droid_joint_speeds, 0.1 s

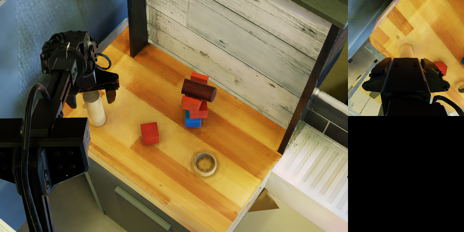R joints 40 27 5 2 55 -10, 285 239 88, 1 2 -100, 75 -66 0, 55. Camera 26 -154 895, 35 29 -89, 64 -77 0

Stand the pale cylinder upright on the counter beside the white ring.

[0.00, 0.06, 0.01, 0.02, -0.09, -0.02, 0.02]
